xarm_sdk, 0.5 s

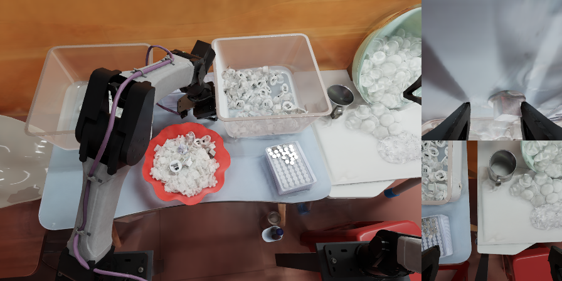R 274 -353 314, 47 0 -88, 2 -100 1, 90. L 434 36 16, 4 -39 -92, 100 0 4, 41. Camera 23 78 652, 44 -4 -90, -4 -100 2
right.set_servo_cartesian([274.4, -352.8, 313.9, 179.1, -28.1, 1.6])
right.set_gripper_position(849)
left.set_servo_cartesian([433.6, 35.8, 15.9, 177.6, 23.0, 89.3])
left.set_gripper_position(389)

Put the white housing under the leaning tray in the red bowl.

right.set_servo_cartesian([274.3, -352.7, 313.9, 179.1, -28.1, 1.6])
right.set_gripper_position(850)
left.set_servo_cartesian([434.3, 35.4, 17.6, 177.5, 23.0, 89.1])
left.set_gripper_position(223)
